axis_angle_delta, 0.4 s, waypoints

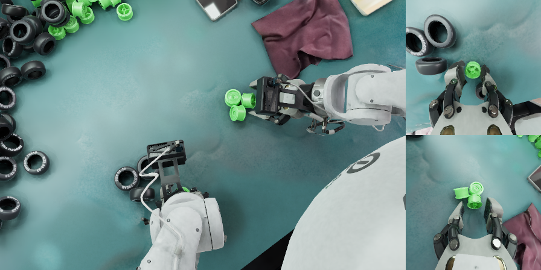R 360 -111 27, 61 54 -58, 75 -64 19, 48. L 283 130 23, 33 -14 -93, -42 -91 -1, 32. Camera 142 180 961, 23 -16 -96, -58 -81 0

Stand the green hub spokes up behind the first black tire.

right position: 0.4 0.3 -0.5; rotation: -0.01 -0.15 0.99 0.3; gripper: 2.6
left position: -0.1 -0.1 0.1; rotation: 0.04 -0.86 -0.51 0.9; gripper: 4.8
